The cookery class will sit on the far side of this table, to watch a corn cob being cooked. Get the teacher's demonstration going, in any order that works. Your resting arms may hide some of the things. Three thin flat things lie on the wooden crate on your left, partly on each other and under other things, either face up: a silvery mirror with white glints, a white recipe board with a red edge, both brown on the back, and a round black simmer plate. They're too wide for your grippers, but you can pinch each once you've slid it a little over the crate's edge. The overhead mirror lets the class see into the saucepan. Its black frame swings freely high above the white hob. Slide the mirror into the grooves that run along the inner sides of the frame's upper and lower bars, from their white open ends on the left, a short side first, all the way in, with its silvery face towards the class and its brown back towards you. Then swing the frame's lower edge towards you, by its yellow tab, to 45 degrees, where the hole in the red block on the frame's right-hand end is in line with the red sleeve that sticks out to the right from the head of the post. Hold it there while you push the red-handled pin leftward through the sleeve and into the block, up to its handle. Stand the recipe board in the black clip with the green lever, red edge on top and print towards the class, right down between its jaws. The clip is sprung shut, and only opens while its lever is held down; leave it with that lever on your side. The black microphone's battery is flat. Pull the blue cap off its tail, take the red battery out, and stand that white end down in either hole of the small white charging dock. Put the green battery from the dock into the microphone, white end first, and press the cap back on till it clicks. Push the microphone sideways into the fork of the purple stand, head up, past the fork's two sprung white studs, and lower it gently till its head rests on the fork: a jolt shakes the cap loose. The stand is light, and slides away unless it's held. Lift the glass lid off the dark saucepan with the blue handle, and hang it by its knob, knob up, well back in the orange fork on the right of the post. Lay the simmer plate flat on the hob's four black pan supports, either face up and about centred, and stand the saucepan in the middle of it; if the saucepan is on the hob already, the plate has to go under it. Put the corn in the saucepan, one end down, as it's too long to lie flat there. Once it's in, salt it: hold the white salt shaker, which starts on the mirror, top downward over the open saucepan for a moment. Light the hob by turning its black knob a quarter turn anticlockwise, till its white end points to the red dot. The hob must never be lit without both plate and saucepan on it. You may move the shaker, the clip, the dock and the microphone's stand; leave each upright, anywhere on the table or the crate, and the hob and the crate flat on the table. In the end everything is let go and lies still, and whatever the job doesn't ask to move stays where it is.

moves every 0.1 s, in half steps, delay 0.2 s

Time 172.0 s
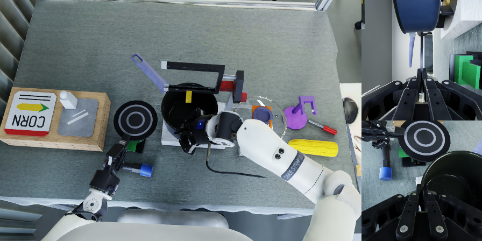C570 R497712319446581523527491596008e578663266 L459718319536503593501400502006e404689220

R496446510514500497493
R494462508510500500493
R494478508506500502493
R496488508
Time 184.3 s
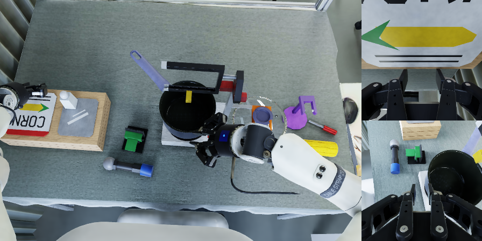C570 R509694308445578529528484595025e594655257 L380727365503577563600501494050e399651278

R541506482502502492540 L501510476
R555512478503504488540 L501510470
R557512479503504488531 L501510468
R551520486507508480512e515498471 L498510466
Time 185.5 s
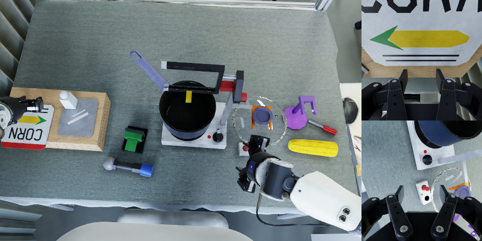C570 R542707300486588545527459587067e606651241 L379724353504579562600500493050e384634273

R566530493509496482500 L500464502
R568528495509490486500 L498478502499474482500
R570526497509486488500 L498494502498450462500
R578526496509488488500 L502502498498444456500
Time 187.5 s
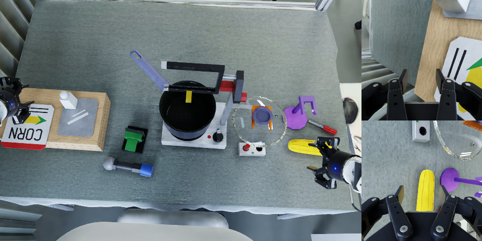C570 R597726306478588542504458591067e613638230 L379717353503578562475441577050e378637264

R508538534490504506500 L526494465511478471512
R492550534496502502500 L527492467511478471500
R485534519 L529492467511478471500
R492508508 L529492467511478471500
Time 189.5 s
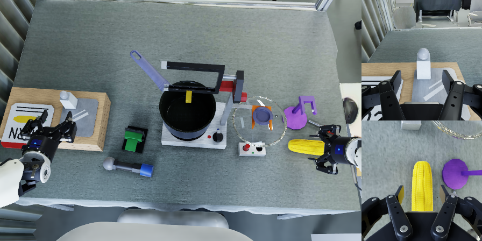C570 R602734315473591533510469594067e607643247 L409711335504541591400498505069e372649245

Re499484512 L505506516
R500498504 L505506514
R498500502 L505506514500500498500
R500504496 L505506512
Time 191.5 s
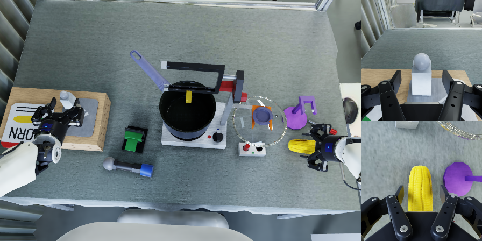C570 R598742318473590533511468594067e601647253 L410717349503541591400499504069e379657254

R494514500e491500514 L502506510
R498504504502500500460 L502504506500500498460
R498500502502500502460 L502502500500500498460
R500502498500500500460 L500500498500500500460
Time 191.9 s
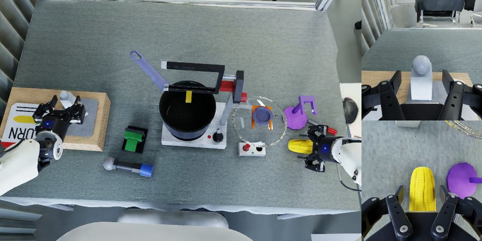C570 R597745319473590533511468594062e600648255 L411718351503541591400500504063e381658255

R500502498498500500460 L500500498500500500462
R500502498498500500460 L498502498500500500469
R500502498500500500460 L498502498500500500469
L498500500500500500469
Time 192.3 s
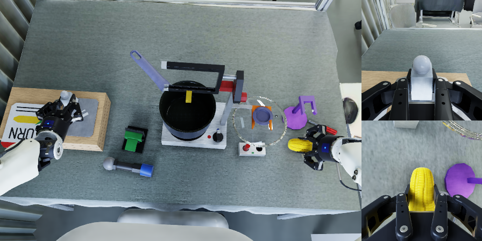C570 R597744319473590534511468594042e600648255 L411718351504541591400500504031e381658255

hold
hold
hold
hold
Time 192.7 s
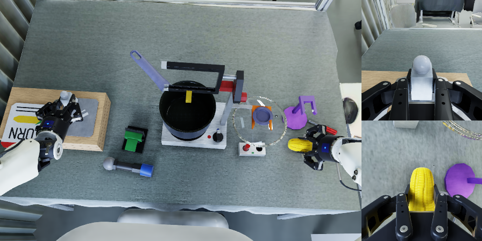C570 R597744319473590534511468594042e600647255 L411718351504541591400500504031e381657255

R500480490 L502478492
R497458482 L501456484
R493452484504502502490 L511452481500500492490
R483460487508502502490 L519460481499500484490
R465474476512504501490 L531472479499502476490
R450482466516504503490 L533480476499502472490
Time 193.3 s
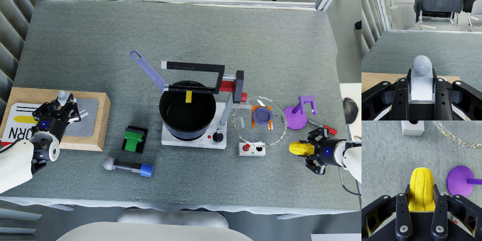C570 R595739314473590534511468594042e605642250 L413711348505541591400504504031e377654253

R456490464512504505490 L529484483501502478490
R458490464512504503490 L527486483501502480490
R450486464516504503490 L531486481499502478490
R444488458516504505490 L531484481499502476490
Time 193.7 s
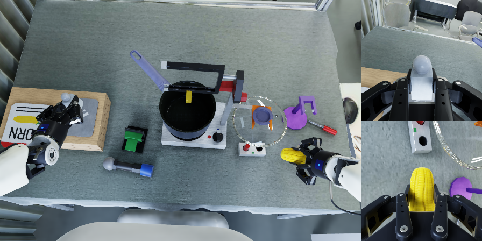C570 R587736308472586543514459590042e610639241 L419707344514540591402521505031e375653250

R444486462516506505490 L533484480499504476490
R440482467516506503490 L533484478499504476490
R439480469516504503490 L531484481499502476490
R435476477516504505490 L531484481499502476490
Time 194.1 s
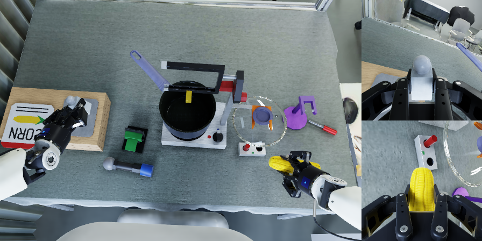C570 R575733301472579555519449584042e612638235 L426704340522538590408538507031e374653247

R435474483516504505490 L533484478499502476490
R433472487518504505490 L531484479499502476490
R432470493518506505490 L531484481499502474490
R430468497518506507490 L531484481499502474490
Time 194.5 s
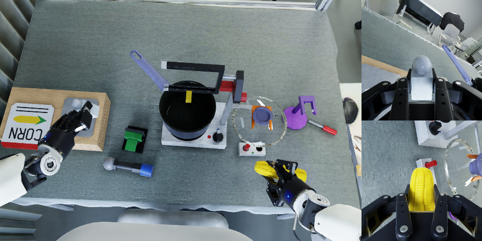C570 R563728296472571565523439576042e612640233 L432701336530534589416554508031e373654245

R430466501518504507490 L533484480499502476490
R434464505516504505490 L533484478499502476490
R434462511518504505490e482540507 L535484478499502476490
R435460515518504505490e480544507 L533486480499502476490
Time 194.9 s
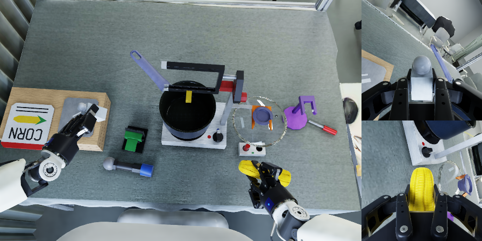C570 R549722296473561575528430566042e610646235 L438697332537529588427568508031e373655243

R437460517516504507490 L535484480499504474490
R439456525516504507490 L535484478499502474490
R441456527516504505490 L533484478499502476490
R441454533518504505490 L521490487499502486490
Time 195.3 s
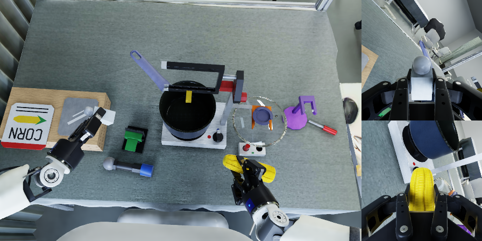C570 R537714299474551582532424557042e606654237 L445694328543522587441580509031e374657241

R444450539518504505490 L508496498
R448450542516504505490 L502498500
R450450544516502505490
R452450546516502505490
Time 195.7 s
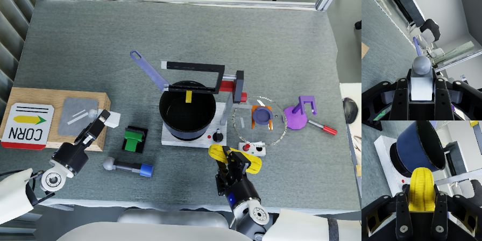C570 R526706304476541588536419547042e599661243 L448692326546519587447585509031e374658240

R458454544514504503490
R471466529510502502490e475518515
R477472525508502502490e480514511
R479476523508502504490
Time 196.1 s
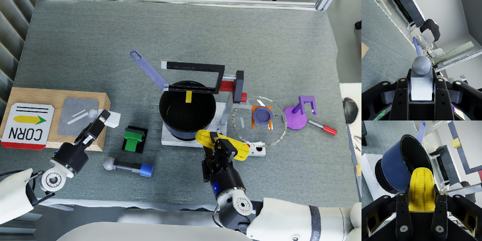C570 R518698312477532592538416539042e593665249 L448692326546519587448585509031e374658240

R477476523508502504490
R483478521508502502490
R487480519506500500490
R491482516506500500490
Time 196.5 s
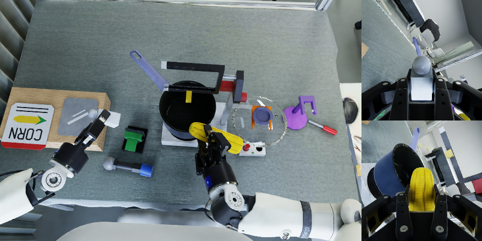C570 R514694315478528593540415535042e589667251 L449692326546519587448585509031e374658240

R491482514
R491484512504502502490
R491484514
R491486514506502502490
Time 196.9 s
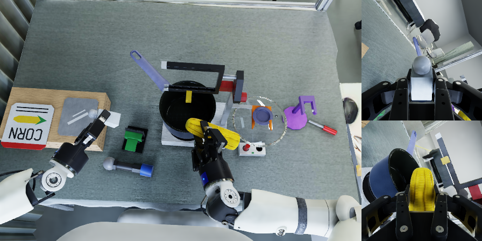C570 R512692317478526594540415533042e587668253 L449692326546519587448585509031e374658240

R494488510
R498492506
R502494506
R500494506
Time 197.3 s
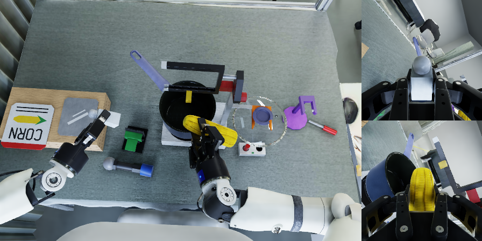C570 R510691318479524595541414531042e585668254 L449692326546519587448585509031e374658240

R500494506
R500494504
R500496502
hold
hold
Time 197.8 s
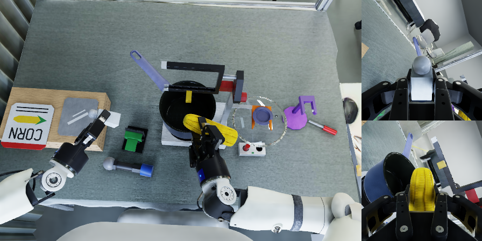C570 R510690319479523595541414530042e585669254 L449692326546519587448585509031e374658240

R472490509508496504490
R445482519516492505490
R445484517514492505490
R445488520514494509490
R439490527517494513490
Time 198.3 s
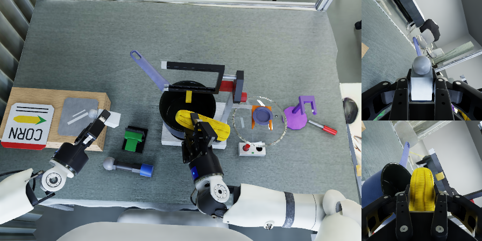C570 R504687322476516596543413525042e581670256 L449692326546519587448585509031e374658240

R445492522515494513490
R451500528511496520490
R450510536509498530490
R461522532504502534490e439542481
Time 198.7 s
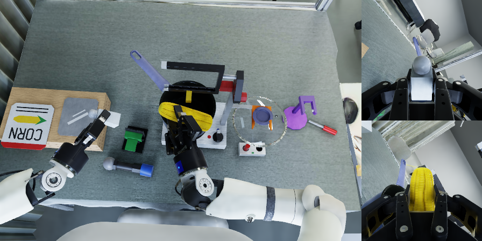C570 R493685327471502596550415517042e571674259 L449692326546519587448585509031e374658240

R477530523496506534490e445544468
R495536518488508535490
R503532516485508533490
R513526515483508531490
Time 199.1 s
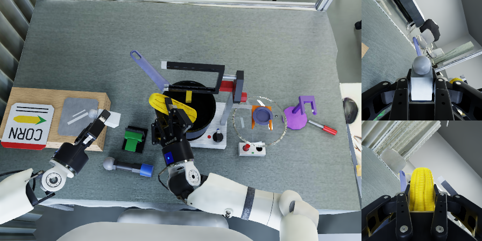C570 R486688334473494596570430515042e561681256 L449692326546519587448585509031e374658240

R517524515481508531490e478530459
R523520517477508529490e482530455
R525528513471510527490
R525516515473508525490
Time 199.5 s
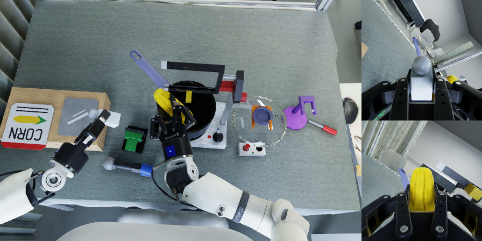C570 R489692338479500598584449518042e557685252 L449692326546519587448585509031e374658240

R525512515473504525490
R529512517473504523490
R531514519471506521490e504502494
R525518517473504517490e498504494
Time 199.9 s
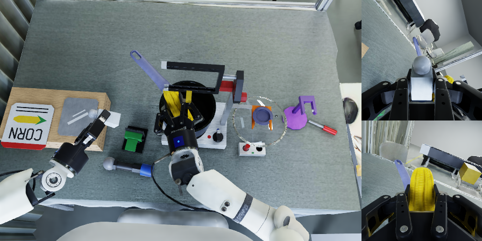C570 R494696341482516597593471522042e556686249 L449692326546519587448585509031e374658240

R519524511475504517490
R514528509477504513490
R510526508482502511490
R508520508486502509490
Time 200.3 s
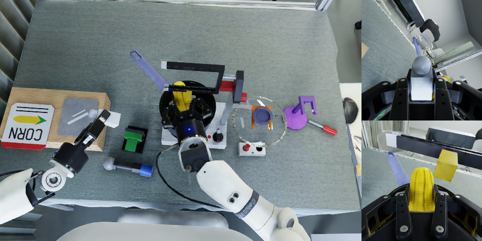C570 R499700345482532593597487523042e557687249 L449692326546519587448585509031e374658240

R504512504492502504490
R502510502492500502490
R502512502490500504490
R506512506492502504490
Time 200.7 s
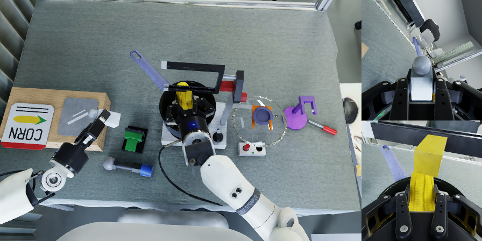C570 R501704346482539590597494522042e556686249 L449692326546519587448585509031e374658240

R506514504492502504490
R504514504490500506490
R500510502492500504490
R500508498496500500521
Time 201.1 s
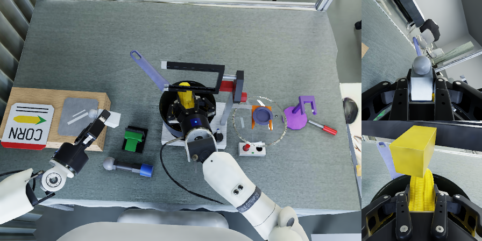C570 R502706347482544588598499521042e556686250 L449692326546519587448585509031e374658240

R498506496498500498521
R498506496498500498518
R498504498
hold
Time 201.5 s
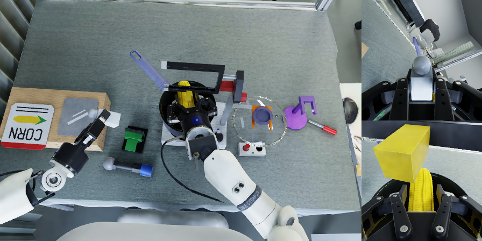C570 R503706347482545587598500521059e556686250 L449692326546519587448585509031e374658240

hold
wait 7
R507484476 L522498497497502488490
R514470449 L546496494497502478490
R517466437 L556496491499502476490
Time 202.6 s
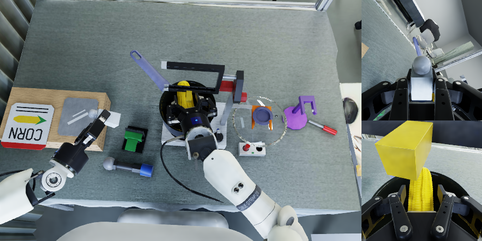C570 R502706346482546587598500521061e556686250 L449692326546518587449586509031e375659240

R512482459 L534498494499502484490
R522490461 L534500494497502484490
R538490448 L544498492497502480490
R545490438 L556496489499502474490
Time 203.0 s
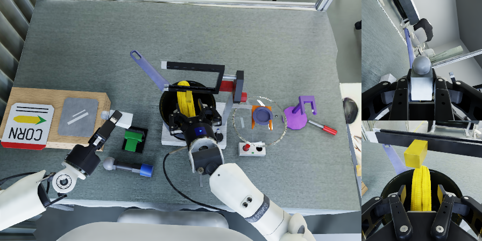C570 R505700337481546587598500521061e562687245 L458691324550512586462592509031e379664241

R528494461 L534500494499500484490
R535498466 L536500494497502484490
R548494460 L546496494499502480490
R562498451e549494436 L558496489499502474490
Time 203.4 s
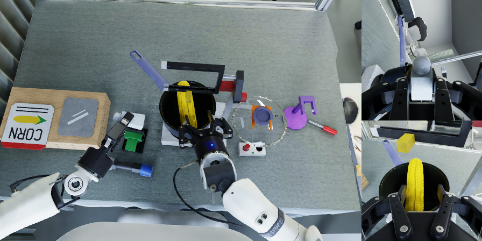C570 R511698328481546587598500521061e570687238 L467690323552506585476597508031e384670242

R539500468e528498453 L536500492497502484490e530530493
R545506480 L534500494497502486490
R561504485 L542498494499502480490
R577508485 L554496492497502474490
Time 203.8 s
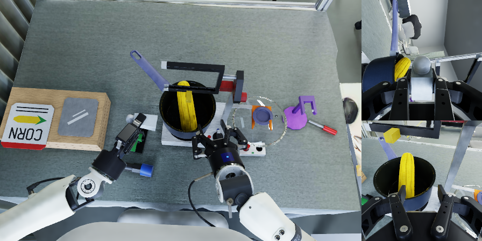C570 R520697321481546587598500521061e578685229 L475689322553499585490599507031e390676242

R549508488 L534500492497502484490
R552506490 L528500497495502484490
R562506489 L530502501493502480490
R578508489 L538500498493504476490
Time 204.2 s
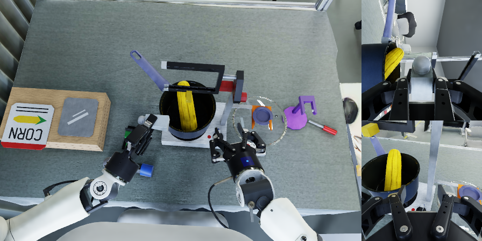C570 R532698318481546587598500521061e586681223 L483688321553493584504600506031e397682241

R550508490 L524500499497502486490
R522506495 L518502505491502482490
R504502498 L520504509485504471490
L521504513482504467490
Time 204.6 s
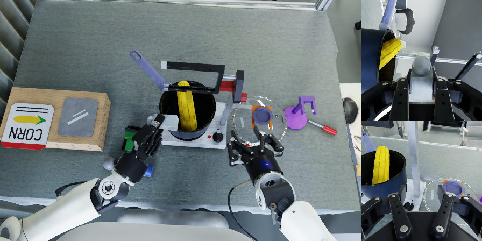C570 R542699317482546587598500521061e593676217 L489688321553489584518598501031e403685241

L515508515481504469490
L511506518481504469490
L511506518480504467490
L513504517480504467490
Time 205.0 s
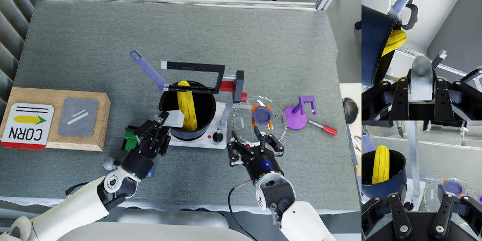C570 R542699317482546587598500521061e593676217 L492689323553488584541590487031e408687242

L513506517481506469490
L511506518481506469490
L509504518481504469490e528512491
L509502516481504469490e530512489
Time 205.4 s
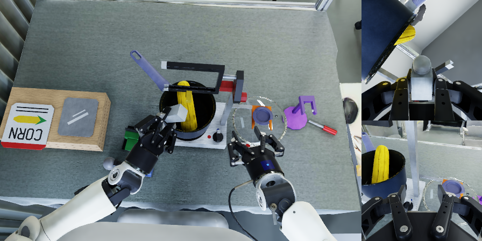C570 R542699317482546587598500521061e593676217 L494690327554488584560575472031e412689242

L509506512480504467490
L506506510480504467490
L506506510479504469490
L506504510481504469490
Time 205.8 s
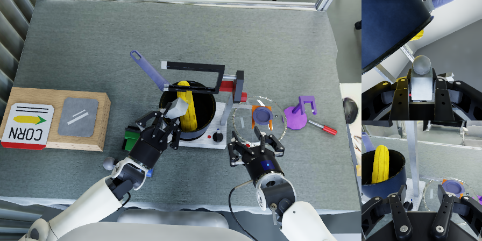C570 R542699317482546587598500521061e593676217 L496690330553487584575553461031e418691241

L508504510481506469490
L508506510481506469490
L506504510481504469490
L506504510480504467490
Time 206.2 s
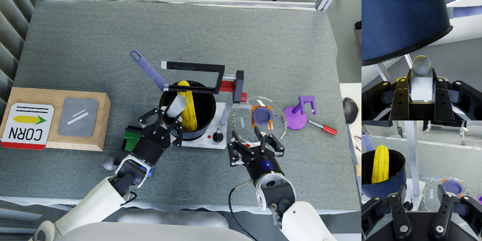C570 R542699317482546587598500521061e593676217 L497691332553488584583528452031e422692240

L506504510480504467490
L504504506489502482490
hold
hold
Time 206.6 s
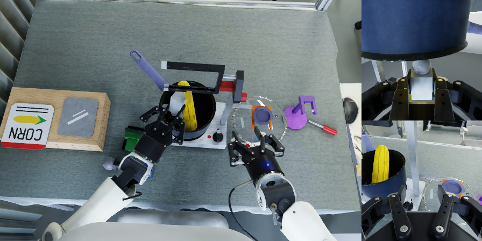C570 R542699317482546587598500521061e593676217 L498692334552487584585502447031e426693239

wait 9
L496498494509498514490
L494496490517498527490
L494498490517496531490
L494496492519496531490
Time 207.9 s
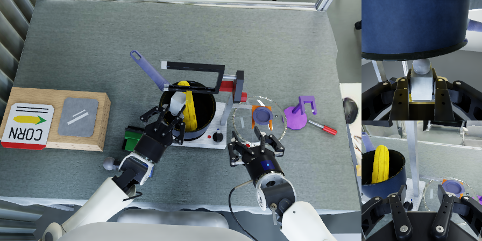C570 R542699317482546587598500521061e593676217 L498692334553487584585509448031e425693239

L494492490519496531490
L492494490520496533490
L494492490522496533490
L494492492521496531490
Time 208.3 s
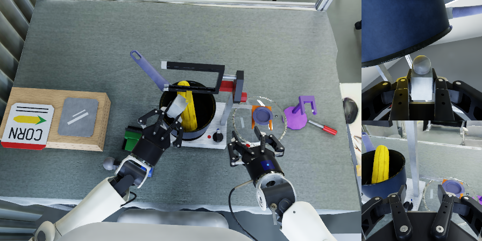C570 R542699317482546587598500521061e593676217 L497691331553488584581536454031e421692240

L494492490519496531490
L492494490519494531490
L489492488521494531490
L489492486521496531490
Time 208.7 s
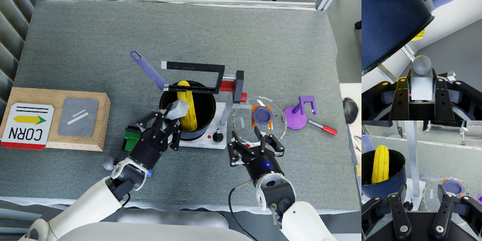C570 R542699317482546587598500521061e593676217 L496690329553488584571561464031e416691241

L489492486519496531490
L489494484519496531490
L489492482520496533490
L487494485520496533490
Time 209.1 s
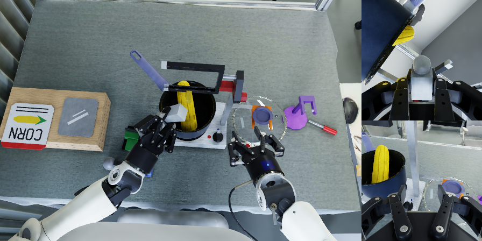C570 R542699317482546587598500521061e593676217 L494689326553487584555580477031e412689241

L487492485521496531490
L487494483521496531490e482494491
L483494485517496531490e480494491
L477498489515494531490
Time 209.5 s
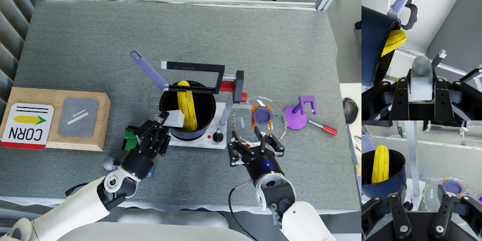C570 R542699317482546587598500521061e593676217 L492688323554487583535593492031e407687241

L462500498514494535490
L450504504510494536490
L437504517508494534490
L431504523503496532490
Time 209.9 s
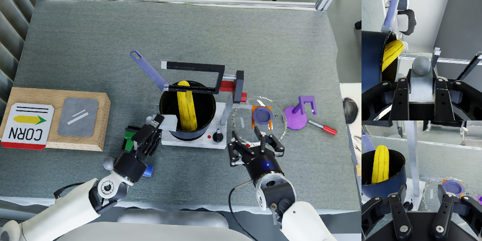C570 R542699317482546587598500521061e593676217 L486688321553492584511599503031e401685240

L441502523501496524490
L443502521501496524490
L437504523499496526490
L439502523501496524490
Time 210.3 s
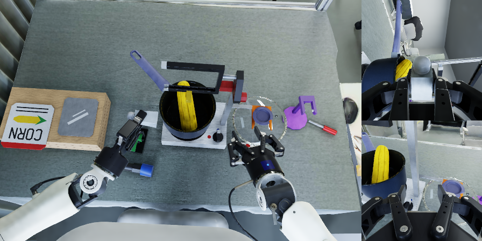C570 R542699317482546587598500521061e593676217 L474690325551502586489599504031e391678240

L439502523501496524490
L435506525499494528490
L439502525501494526490
L441502523501496524490
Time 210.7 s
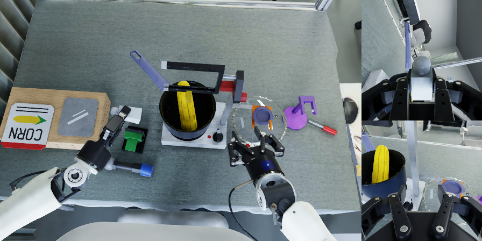C570 R542699317482546587598500521061e593676217 L461692329547512587471596503031e384671241

L435504525499496526490
L437502525501496526490
L439502523501496526490e482476497
L433506525499494528490e484476497
